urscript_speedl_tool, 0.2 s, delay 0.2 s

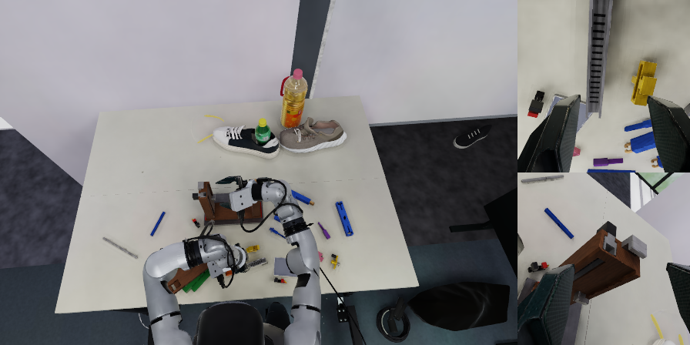R -103 789 353, -93 36 12, -15 -64 75, 60. L -40 954 201, 23 96 13, -36 -4 93, 45. Camera 1035, 0 88 47, 100 -1 0

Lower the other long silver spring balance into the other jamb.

speedl(in_tool([0.000, 0.000, 0.000, 0.00, 0.00, 0.00]), a=5) # right
rq_move(67) # right
speedl(in_tool([-0.002, -0.022, 0.021, 0.09, 0.08, 0.11]), a=5) # left
rq_move(117) # left
